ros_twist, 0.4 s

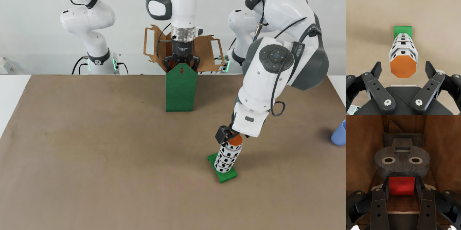R 380 28 200, 26 -1 -96, 0 100 -1, 45. L 682 188 228, 0 -1 -100, 36 -93 1, 86. Camera 1045 -31 878, -58 3 -81, 2 100 2

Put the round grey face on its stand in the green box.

right_twist: {linear: {x: -0.024, y: 0.000, z: 0.090}, angular: {x: 0.00, y: 0.00, z: 0.00}}
right_gripper: {position: 0.048}
left_twist: {linear: {x: 0.000, y: 0.000, z: 0.000}, angular: {x: 0.00, y: 0.00, z: 0.00}}
left_gripper: {position: 0.087}
